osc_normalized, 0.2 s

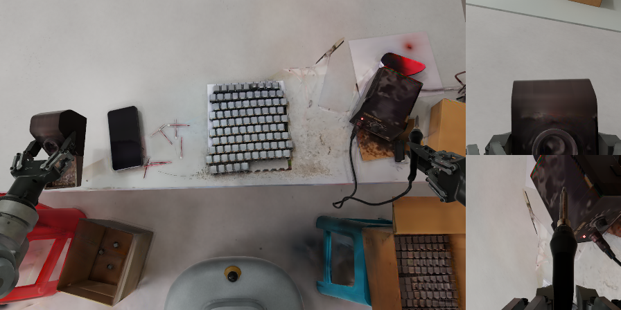R 443 -357 208, 70 31 -64, -63 -15 -76, 19. L 503 363 159, 88 -11 -46, -2 -98 19, 70. Camera 302 2 852, 21 -1 -98, -3 -100 1

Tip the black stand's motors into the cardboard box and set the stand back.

[0.000, 0.000, 0.000, 0.000, 0.000, 0.000, 1.00, 0.278, -0.301, -0.073, 0.165, 0.004, -0.176, 0.44]
